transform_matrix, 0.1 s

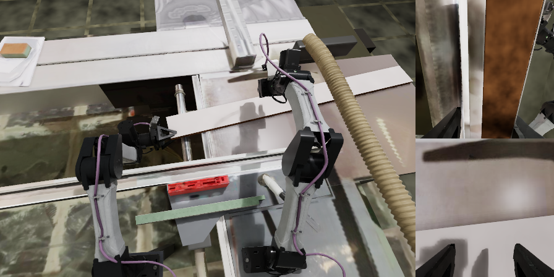R 604 -291 109, 55 5 -83, 10 -100 0, 48. L 463 94 0, 16 -99 -3, 6 -2 100, 36. Camera 93 -6 760, 42 -5 -91, -6 -100 3
right matrix: 0.831 0.098 0.548 0.604 0.084 -0.995 0.051 -0.291 0.550 0.003 -0.835 0.109; gripper: 0.048
left matrix: 0.985 0.055 0.161 0.463 0.162 -0.023 -0.987 0.094 -0.051 0.998 -0.031 0.000; gripper: 0.036

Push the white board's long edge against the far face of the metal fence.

right matrix: 0.818 0.033 0.574 0.623 0.026 -0.999 0.020 -0.303 0.574 -0.002 -0.819 0.093; gripper: 0.049
left matrix: 0.972 -0.007 0.234 0.478 0.234 -0.034 -0.972 0.122 0.015 0.999 -0.031 0.010
